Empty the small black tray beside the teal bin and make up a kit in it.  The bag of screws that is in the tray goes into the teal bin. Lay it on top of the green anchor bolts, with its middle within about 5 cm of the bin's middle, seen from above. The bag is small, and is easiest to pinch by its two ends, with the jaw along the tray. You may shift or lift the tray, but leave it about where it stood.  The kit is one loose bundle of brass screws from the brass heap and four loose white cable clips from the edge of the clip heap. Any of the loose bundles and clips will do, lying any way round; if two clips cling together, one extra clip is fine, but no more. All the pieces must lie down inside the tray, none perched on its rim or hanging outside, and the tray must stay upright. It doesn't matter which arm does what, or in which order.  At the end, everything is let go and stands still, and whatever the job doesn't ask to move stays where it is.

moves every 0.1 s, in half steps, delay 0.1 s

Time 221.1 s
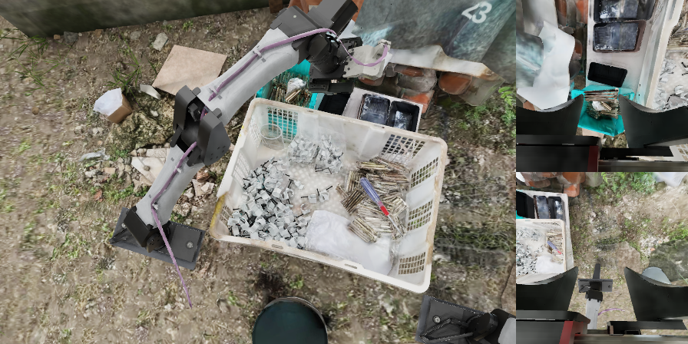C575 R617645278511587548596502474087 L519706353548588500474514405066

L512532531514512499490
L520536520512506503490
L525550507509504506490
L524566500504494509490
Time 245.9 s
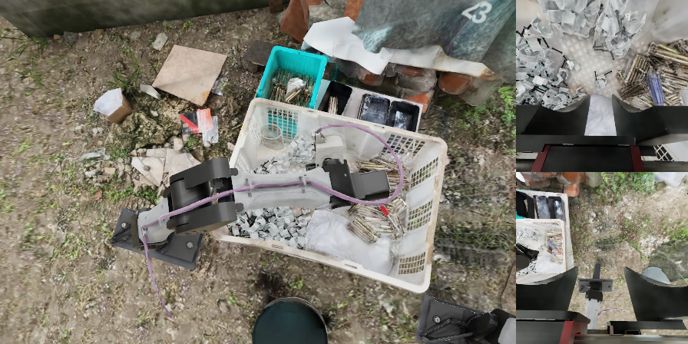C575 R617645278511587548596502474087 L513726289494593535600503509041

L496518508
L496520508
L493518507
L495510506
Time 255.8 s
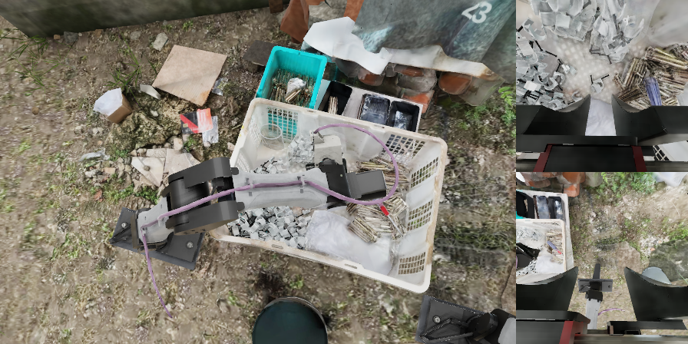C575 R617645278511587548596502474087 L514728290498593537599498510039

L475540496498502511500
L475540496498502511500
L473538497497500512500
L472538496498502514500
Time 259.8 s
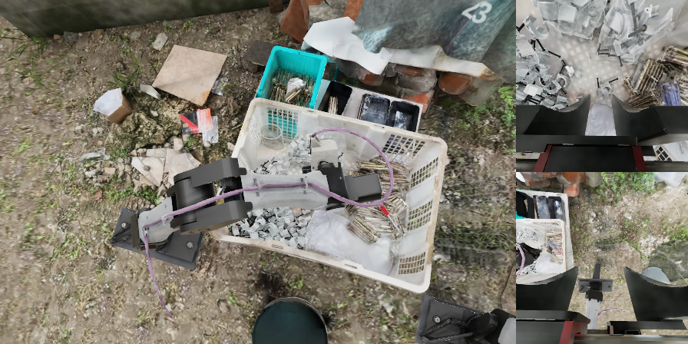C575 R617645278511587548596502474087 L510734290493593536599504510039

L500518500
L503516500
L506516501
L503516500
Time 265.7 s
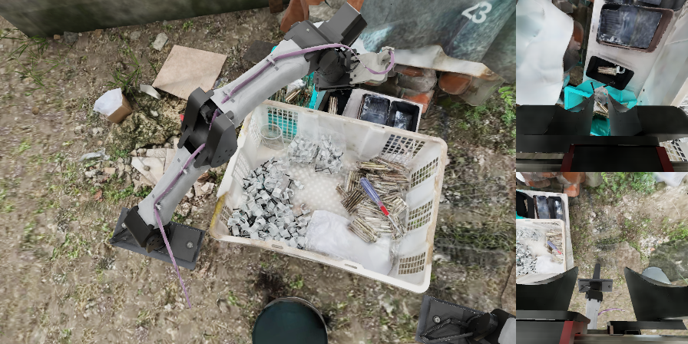C575 R617645278511587548596502474087 L519714354538592510490515402025

L523558508506516498490
L520566500506514501490
L521566502502510503490
L527554510504506502490
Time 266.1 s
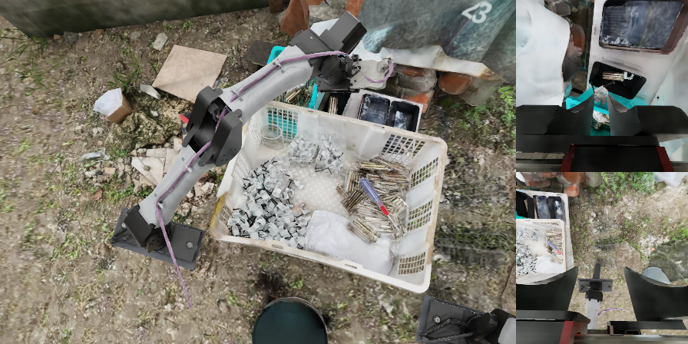C575 R617645278511587548596502474087 L520725357538592511484519403025

L530542508503506498490
L526528501502506496490
L524514500503506493490
L527508503503504490490
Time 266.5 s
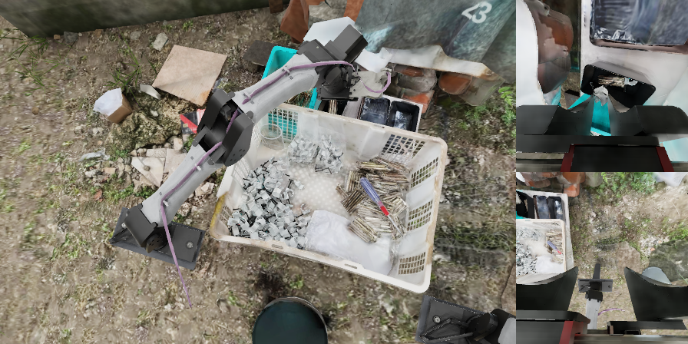C575 R617645278511587548596502474087 L521735358534593511482518403025

L522508499501504494490
L517510493499504496490
L518512494499504496490
L519506496500504493490
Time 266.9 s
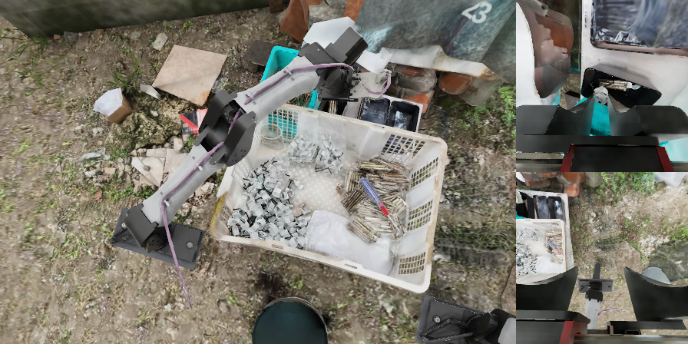C575 R617645278511587548596502474087 L521737358535593512483519403024

L519510496500504493490
L517516493498504494490
L512520489496504498490
L512516489496504498490
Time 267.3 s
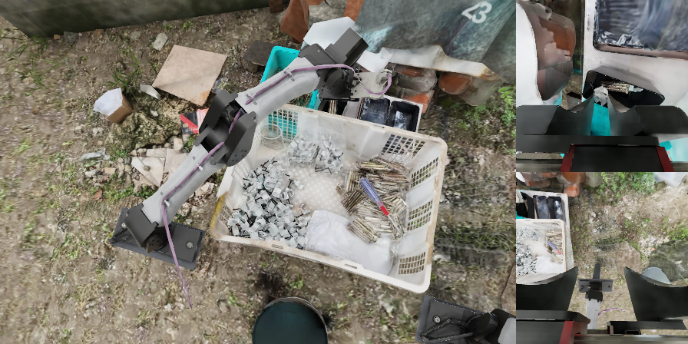C575 R617645278511587548596502474087 L522738359536593513483520403024

L513510491498504497490
L518496494498504494490
L518490494500504493490
L519490496500504493490
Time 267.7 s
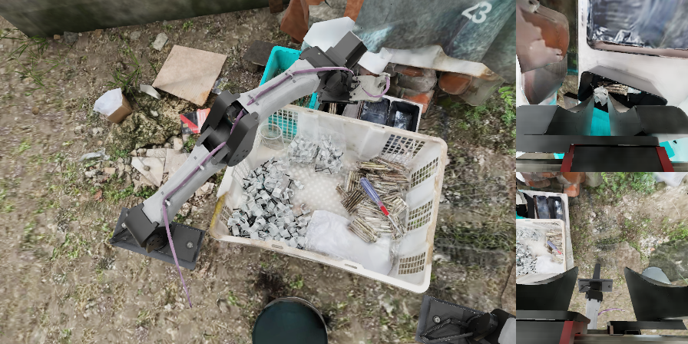C575 R617645278511587548596502474087 L521741359534593512483519403024

L518490494500504493490
L518490494500504493490
L518492494500504493490
L518490494498504494490
L517490493498504494490
L518488494500504493490
L521488495500504493490
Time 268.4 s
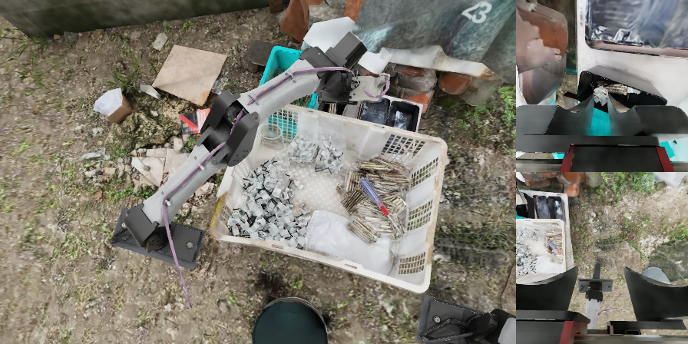C575 R617645278511587548596502474087 L521741358534593511482518403024

L519488496500504493490
L519488496500504493490
L521488495500504493490
L519488496500504493514
L519488496500504493514
L521488495500504493512
L519488496500504493500
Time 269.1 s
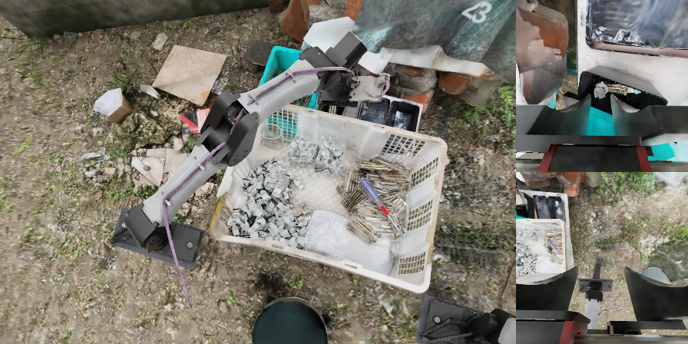C575 R617645278511587548596502474087 L521741358534593511483518403037

L519488496500504493500
L519488496500504493500
L526442506505502489500
L532396514511502485500
L530372508510502483500
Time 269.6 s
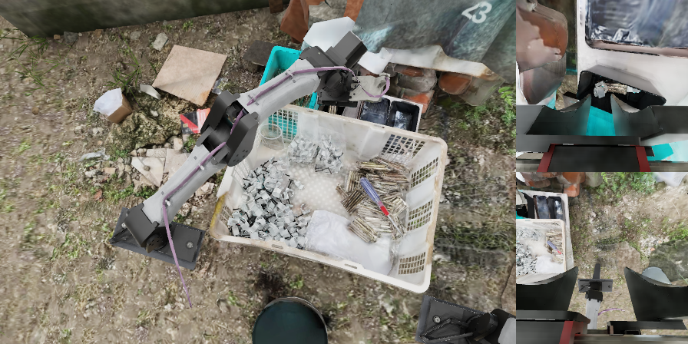C575 R617645278511587548596502474087 L521739358534593512482518403037

L523360498507504485500
L513348493505508484500
L508344494506512478500
L499334488505518476500
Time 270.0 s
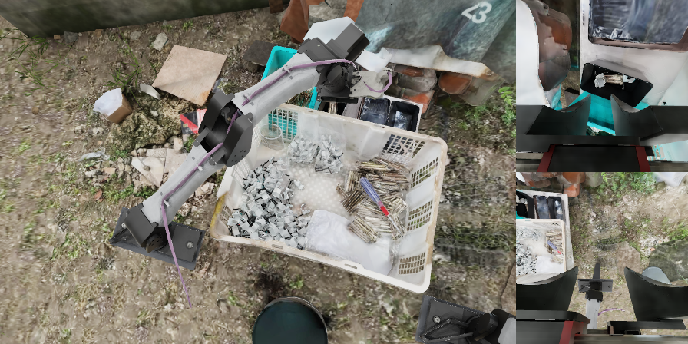C575 R617645278511587548596502474087 L520727357534594511481518403037

L490334483502520479500
L486330471500524480500
L485324466499526478500
L493360480502520479492
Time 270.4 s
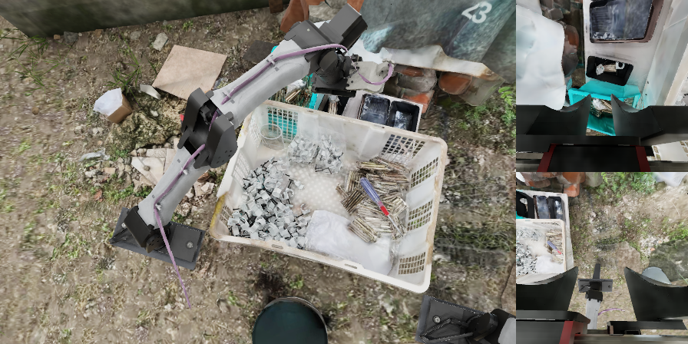C575 R617645278511587548596502474087 L516708351536593504472515405037

L502382472502520479492
L496400454498522487495
L488404432493524490500
L498416447496520488500
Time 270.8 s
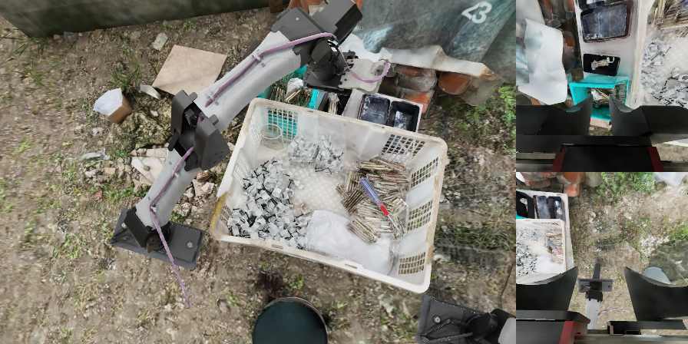C575 R617645278511587548596502474087 L512698346536593499464513407030

L497426435496522488500
L493440419495524494500
L487444403492526496500
L496446429495520494500
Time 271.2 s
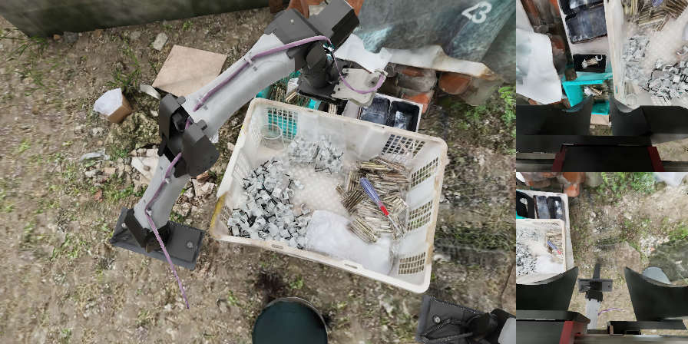C575 R617645278511587548596502474087 L509694336533594492455508411030

L492460431498518494500
L486476426500518497500
L485482425502520499500
L489486424502520499500
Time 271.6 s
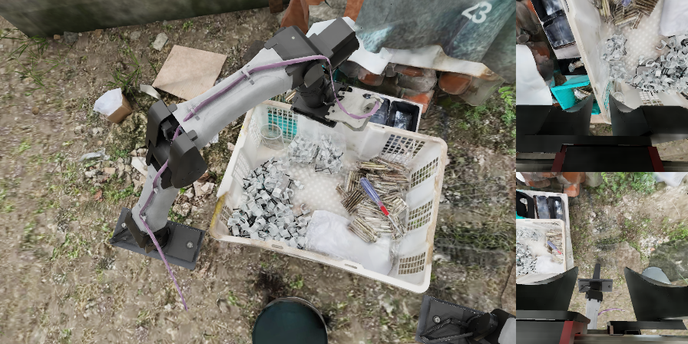C575 R617645278511587548596502474087 L506695326528595488449504414030

L489492427502518499500
L485500425500516500500
L491490447500512497500
L494496450502510496500
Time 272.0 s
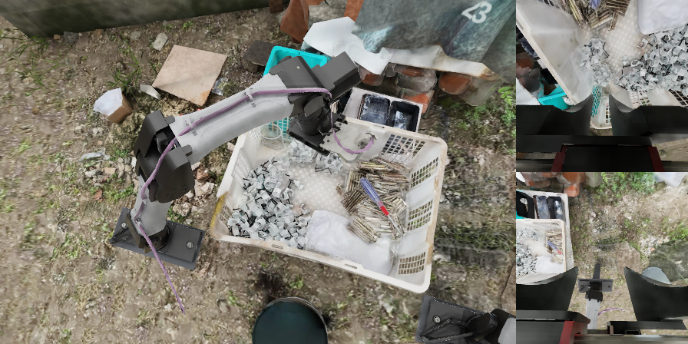C575 R617645278511587548596502474087 L503700312520596483440498420030

L492504449502510496500
L487516435500512500500
L494502450500510497500
L497508458500508497500
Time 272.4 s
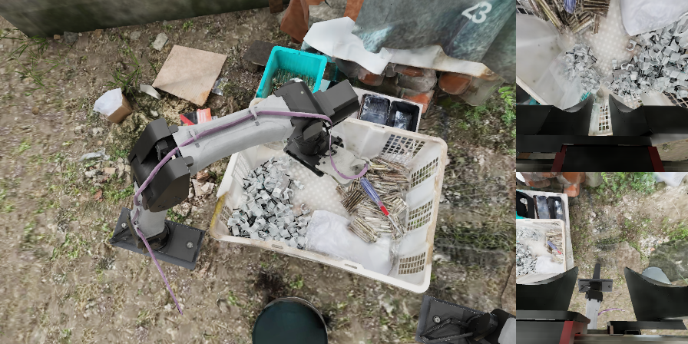C575 R617645278511587548596502474087 L500707304514597481435495424030

L498518460502506496500
L497522458500506497500
L493534460498504501500
L496536474497502500500
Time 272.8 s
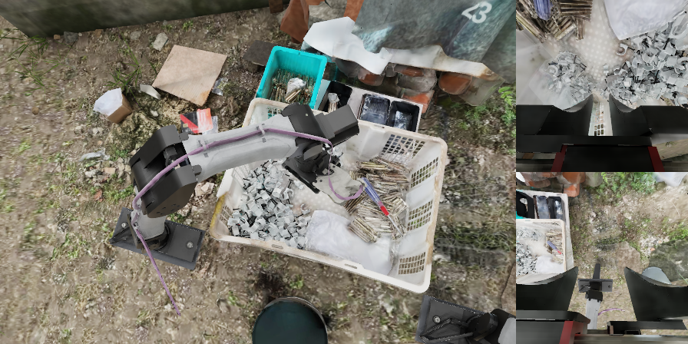C575 R617645278511587548596502474087 L499714298511598481432494427030

L495540479497500502500
L493540480494500505500
L497542482495498504500
L497540485
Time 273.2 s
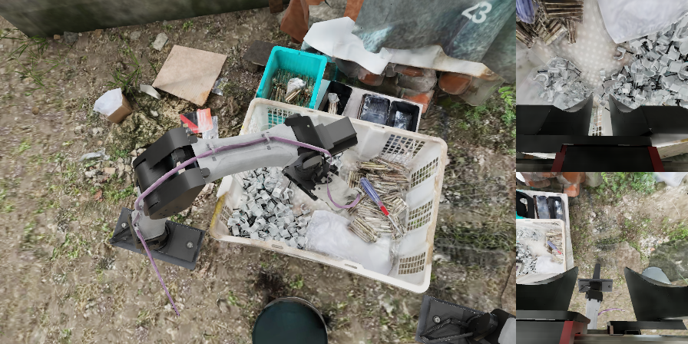C575 R617645278511587548596502474087 L498721297510598481431493428030

L498532487
L499524488
L499522488
L502520489
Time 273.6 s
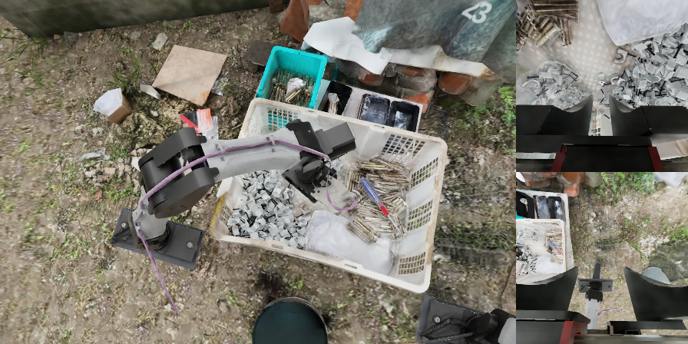C575 R617645278511587548596502474087 L498725296509598481432493427030

L500520490
L500522490
L499520488
L499514488
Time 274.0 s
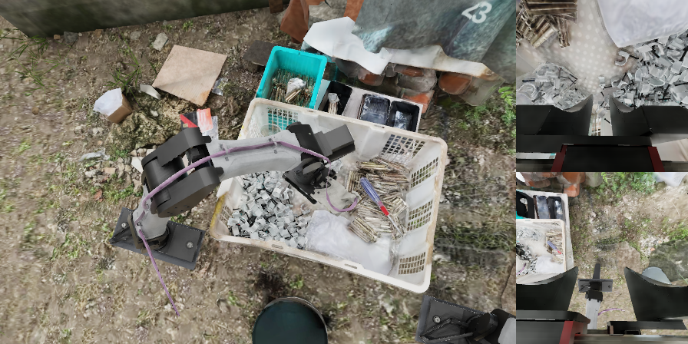C575 R617645278511587548596502474087 L498728296509598481432492427030

L500506490
L503504490
L503504490
L503504490
L503504490
L503502490
L503502490
L501502492
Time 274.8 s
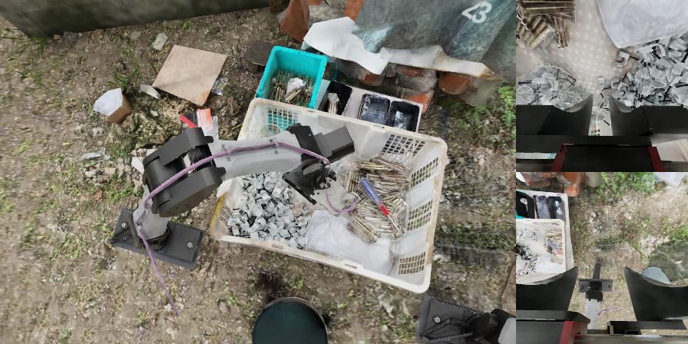C575 R617645278511587548596502474087 L498729296509598481432492427030

L501502492
L501502492
L503502493
L503502493
L503502493
L503502493
L503502493
L503502493
L503502493
L501500494
L501500494
L501500494
L501500494
L502508496497498500500
L503518498497494500500
L500528497498492501500
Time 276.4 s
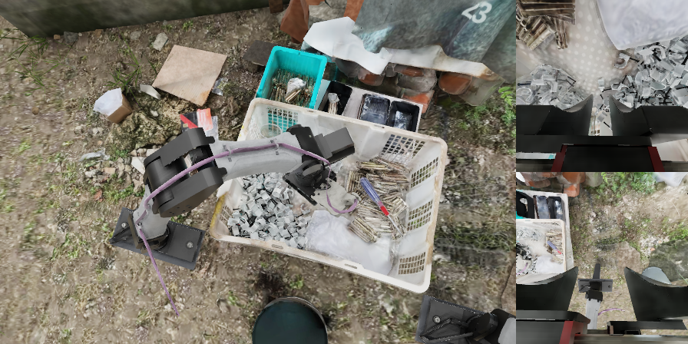C575 R617645278511587548596502474087 L498730296510598481433493426030

L498532497497492502500
L498522497497494502500
L498518497
L500516497
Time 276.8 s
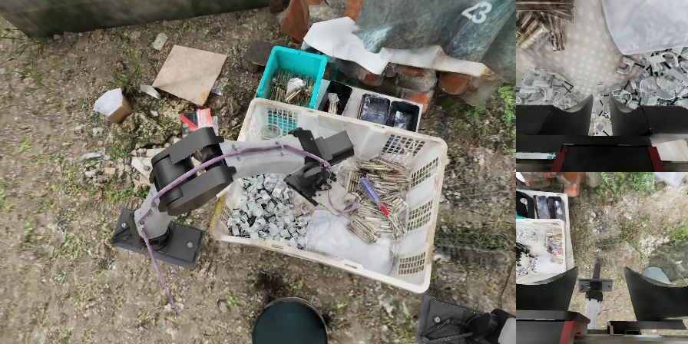C575 R617645278511587548596502474087 L498735295509598481435491424030

L500518497
L499514498
L499512498
L502512499
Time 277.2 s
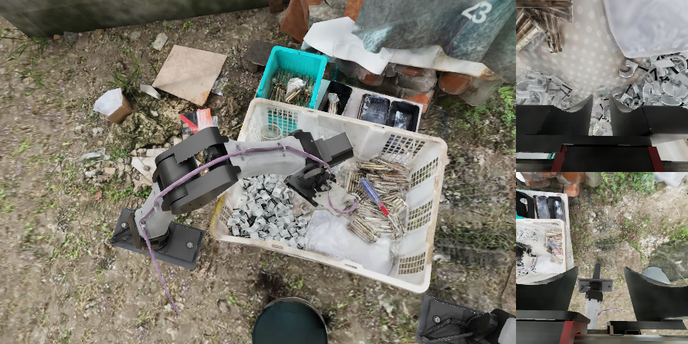C575 R617645278511587548596502474087 L498737295509598481436491424030

L500516497
L498514497
L498506497
hold
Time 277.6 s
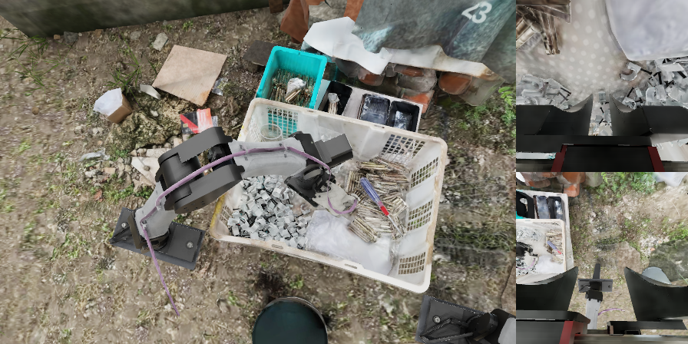C575 R617645278511587548596502474087 L498740295509598481436491424030

hold
hold
L502498499499498498470
L502498499499500498470
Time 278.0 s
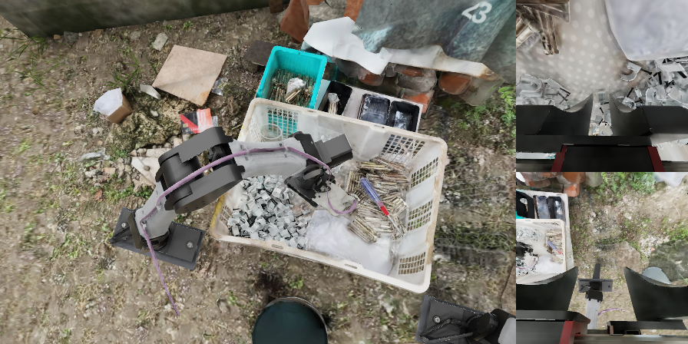C575 R617645278511587548596502474087 L498740295509598481436491424012

L502500499499500498488
L502498499499500498488
L502498499499500498488
L517456507501500492490
L533414515505500484490
L534372523504498482490
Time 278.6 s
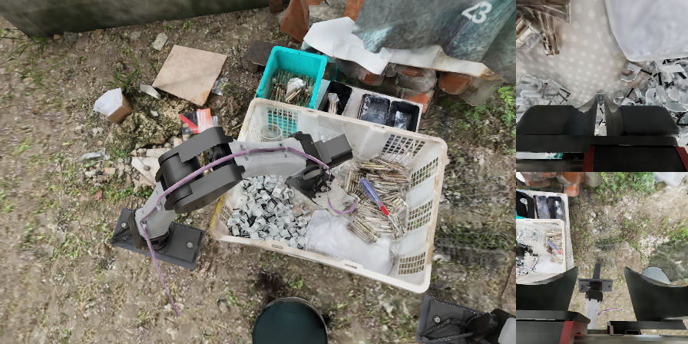C575 R617645278511587548596502474087 L497739295508598480436489424012

L539336533504496478490
L542366531505496476490
L542370544506492474490
L529368553501490477490
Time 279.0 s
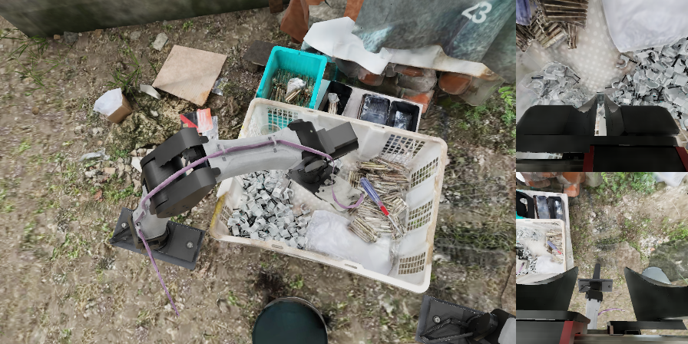C575 R617645278511587548596502474087 L500723296512597480436492424012

L531370577499486478490
L542374593501482474490
L546378605503482470490
L544388609503482473490
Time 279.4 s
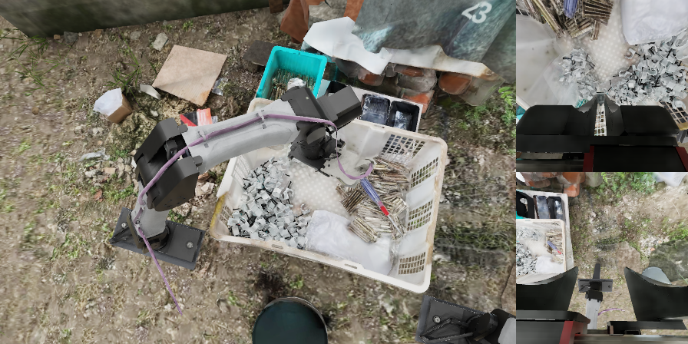C575 R617645278511587548596502474087 L505704308522596481444496417012

L538418601501484477490
L535440593501484477490
L529450585500486480490
L520460562501490484490
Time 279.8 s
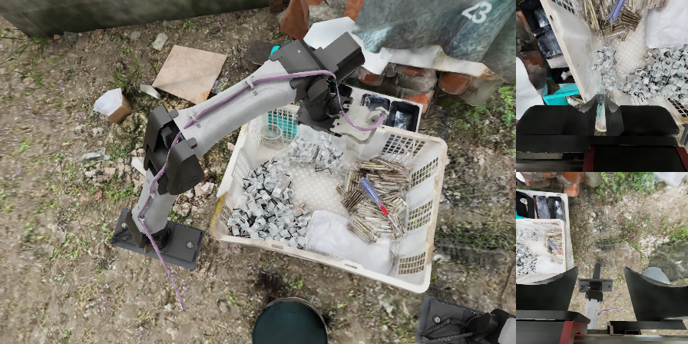C575 R617645278511587548596502474087 L510694323532593483452501412012

L523472565502488482490
L526482573500486480490
L529488588501482477490
L521490574502484482490
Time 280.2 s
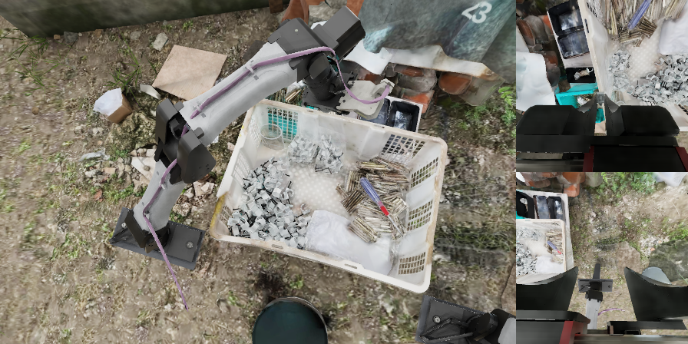C575 R617645278511587548596502474087 L515693333541590486458505409012

L522504568500486483490
L528514566500486480490
L530528575500484480490
L512522558498486487490
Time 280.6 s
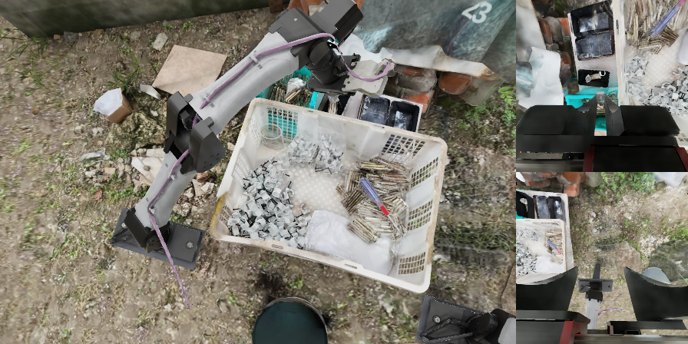C575 R617645278511587548596502474087 L520698343549586490465509407012

L511532549497488490490
L518536546497490490490
L520552545497490492490
L510542537498492494490
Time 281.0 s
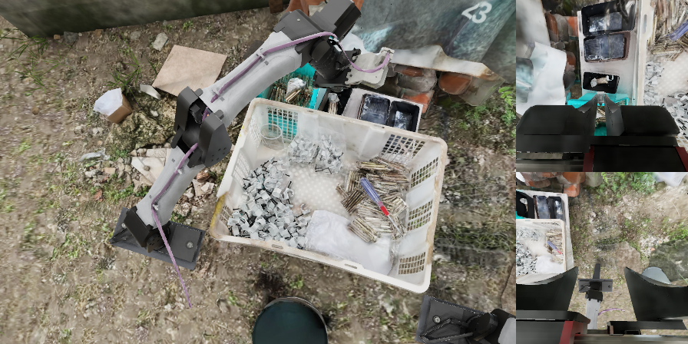C575 R617645278511587548596502474087 L523707348552585490469508405012

L508544529500492500490
L512542521502494503490
L516550518504494505490
L511560512504496509490
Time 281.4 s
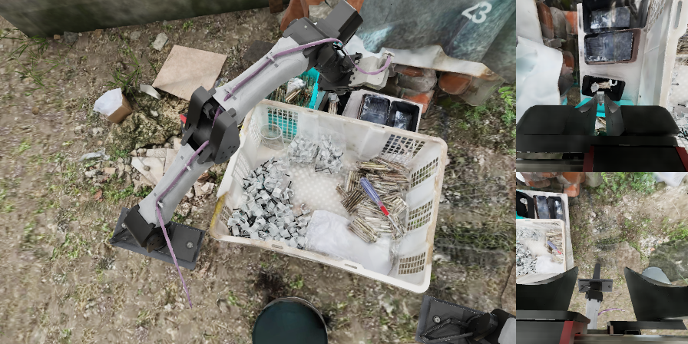C575 R617645278511587548596502474087 L525718350551586490472505404012

L510556510506496508490
L514528509508498504490
L507522507507498503490
L500522507505498504490
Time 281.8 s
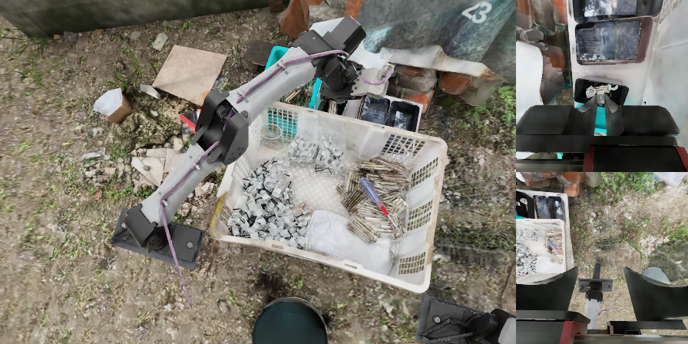C575 R617645278511587548596502474087 L526727349547588490472504404012

L494526505504498505490
L490528500500498507490
L490528500500498507490
L494520502
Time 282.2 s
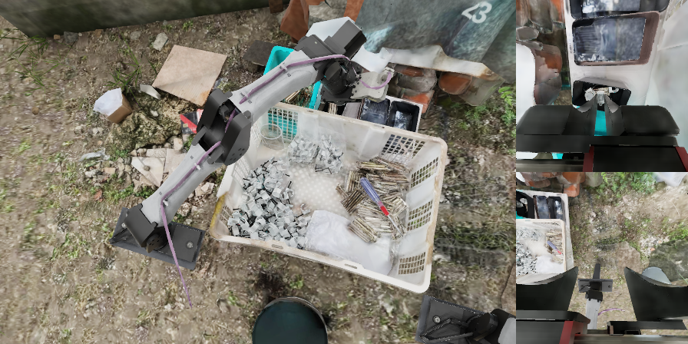C575 R617645278511587548596502474087 L525731349546588490472504404012

L494520502
L494522502
L494524502
L495522504
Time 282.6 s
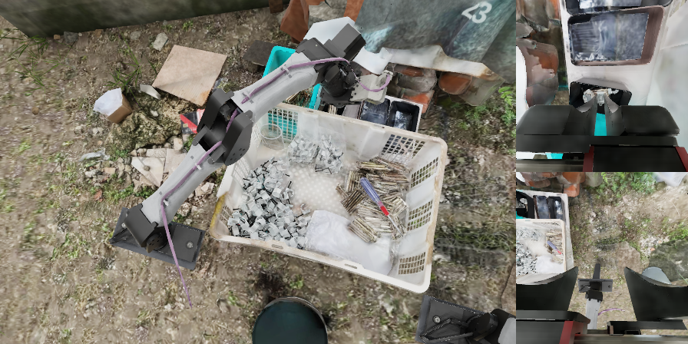C575 R617645278511587548596502474087 L525734349546588490472503404012

L496520505
L494518502
L494514502
L494510502
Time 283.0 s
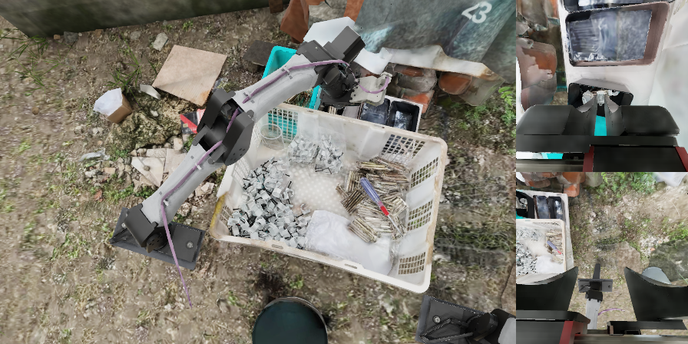C575 R617645278511587548596502474087 L525735349546588490472503404012

L495508504
L495508504
L496504505
L496504505
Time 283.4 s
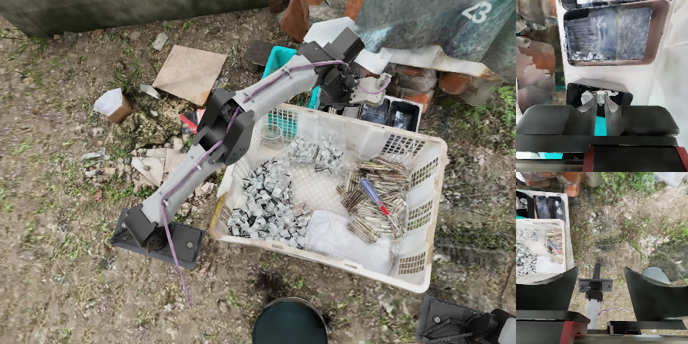C575 R617645278511587548596502474087 L525736349546588490472503404012

L498504504
L496504505
L496504505
L496504505
L496504505
L496504505
L496504505
L495510506
L493516507
L490518507
L487518507
L489512508
